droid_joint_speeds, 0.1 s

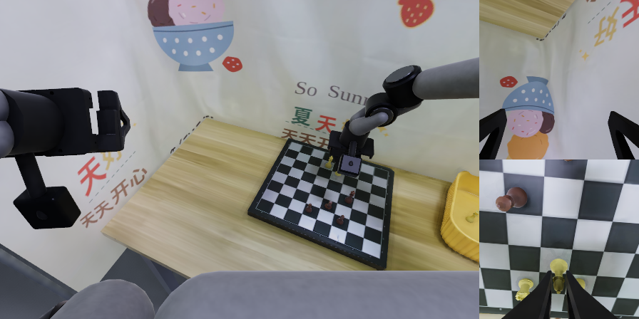R joints 45 155 53 -103 13 -38 -47, 494 -214 72, -2 -1 -100, 36 93 -2, 12. L joints 52 70 126 -141 6 -67 -68, 322 263 343, 78 0 -62, -4 100 -4, 89. Torso joints 560. Base. Camera 61 60 542, 70 0 -71, 0 -100 0

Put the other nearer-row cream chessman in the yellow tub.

[-0.03, -0.04, 0.00, 0.03, 0.00, 0.00, 0.00, 1.00, 0.00, 0.00, 0.00, 0.00, 0.00, 0.00, 0.00, 0.01, 0.000, 0.000, 0.000, 0.00]
